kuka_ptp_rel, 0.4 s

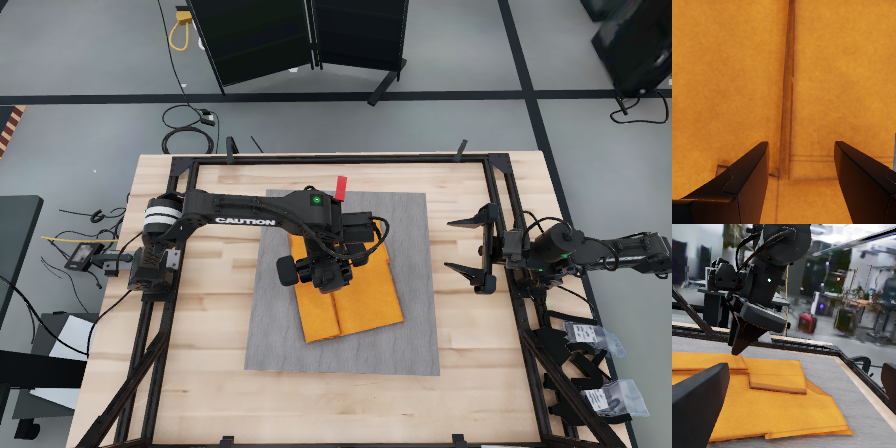R joints 4 0 1 3 12 -11, 18 -220 218, 13 99 6, 97 -14 19, 80. L joints 3 121 108 -75 15 76, -30 41 139, -26 -5 -96, -27 96 2, 34. Camera -258 13 926, 42 0 -91, -1 -100 -1

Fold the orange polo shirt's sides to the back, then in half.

L: PTP_REL {A1 -0.32, A2 1.88, A3 2.12, A4 -1.99, A5 -0.60, A6 1.66}
L: GRIP(33.9)
